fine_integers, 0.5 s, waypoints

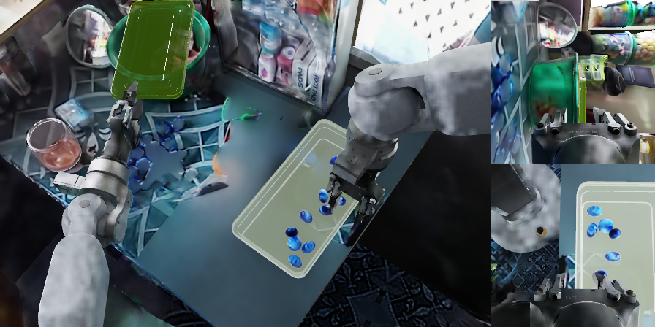R 384 67 39, -14 10 -99, 59 81 0, 43. L 624 480 111, 99 -11 -1, 1 0 100, 44. Camera 12 184 861, 51 8 -86, 4 -100 -6
38383,6672,3906,-9164,-28337,-732,4343,62395,47997,11059,12668,11333,11197,4398

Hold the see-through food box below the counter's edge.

38196,6460,8961,-9155,-28349,-700,4466,56682,48750,11552,12653,11331,11236,4492
